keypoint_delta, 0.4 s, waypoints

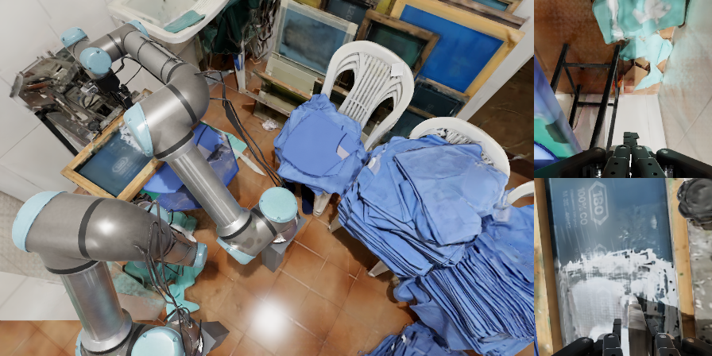R -544 966 751, 21 96 -16, -77 27 58, 28. L -517 1092 393, -60 70 38, -53 0 -85, 0. Camera 1081, 0 91 42, 100 0 0

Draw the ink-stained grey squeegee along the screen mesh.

R483502513510496491489504507 L500500499503500506498500498
